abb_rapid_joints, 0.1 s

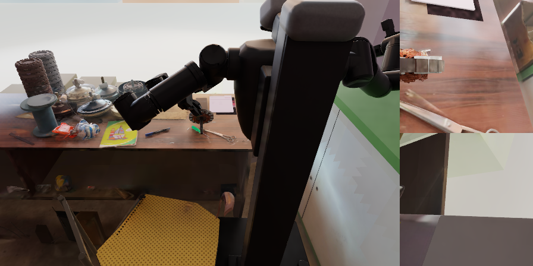R joints -47 -46 -12 -67 13 43 84, 593 -541 321, 70 42 -57, 50 -87 -3, 92. L joints 42 54 25 -127 -6 1 -52, 345 275 116, 40 -55 -73, -89 -5 -45, 12. Camera -826 238 800, 82 3 -57, 4 -100 0
T_ROB_R: MoveAbsJ [-46.8,-45.5,-11.8,-67.0,12.9,43.4,84.1], vmax, fine, tool0;
T_ROB_R: g_MoveTo 92.4;
T_ROB_L: MoveAbsJ [41.8,53.5,25.1,-126.7,-5.6,0.8,-52.4], vmax, fine, tool0;
T_ROB_L: g_MoveTo 12.0;

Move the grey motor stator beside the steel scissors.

T_ROB_L: MoveAbsJ [41.9,52.8,27.2,-128.4,-5.3,0.6,-52.3], vmax, fine, tool0;
T_ROB_L: g_MoveTo 0.0;
